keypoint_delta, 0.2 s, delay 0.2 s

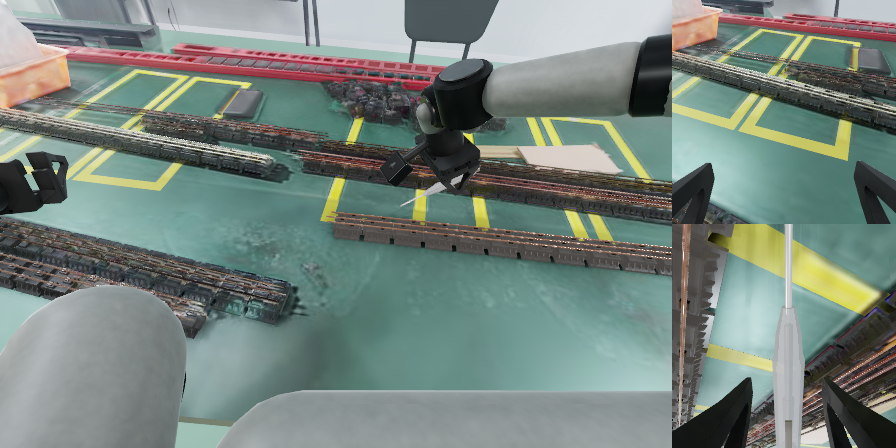R 210 376 475, 36 93 10, -27 0 96, 44. L -442 283 391, -17 26 95, 98 1 18, 89. Base. Camera 442, 0 72 70, 100 0 0

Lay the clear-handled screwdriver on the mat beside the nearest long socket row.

R499497500502500498500499506 L500500500499500500499500500 B500500500
